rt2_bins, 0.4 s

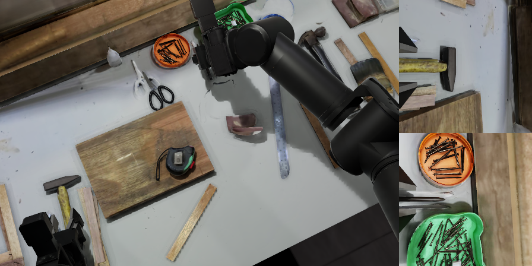R 614 -211 51, 43 -5 -90, -11 -99 0, 24. L 397 258 55, 70 -10 -71, -14 -99 0, 38. Camera 204 15 968, 25 -13 -96, -45 -89 0

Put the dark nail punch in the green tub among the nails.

0 130 128 123 128 129 128 212 128 128 128 128 128 128 165
